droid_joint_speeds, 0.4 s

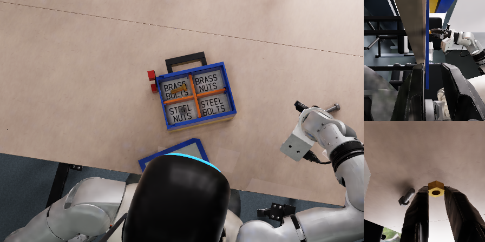R joints -98 -74 113 0 -31 -21 39, 307 -225 41, 31 -11 -94, 28 96 -2, 16. L joints 41 44 -44 9 -97 -11 -73, 15 103 7, 79 -62 0, 0 0 100, 17. Camera 56 7 920, 17 6 -98, 30 -95 0

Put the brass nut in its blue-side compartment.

[-0.24, 0.26, -0.13, -0.08, 0.07, -0.23, 0.14, 1.00, 0.00, 0.00, 0.00, 0.00, 0.00, 0.00, 0.00, 0.80]
